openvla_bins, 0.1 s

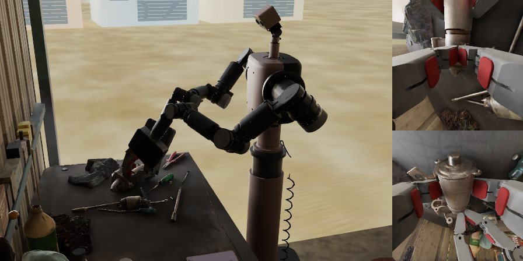R -263 208 1857, -42 91 -4, 80 35 -49, 36. L -293 205 1772, -48 66 57, 70 69 -21, 11. Base. Camera 856, 0 -94 -34

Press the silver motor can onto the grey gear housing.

128 128 128 128 128 128 5 128 129 129 128 128 128 26 128 128 128
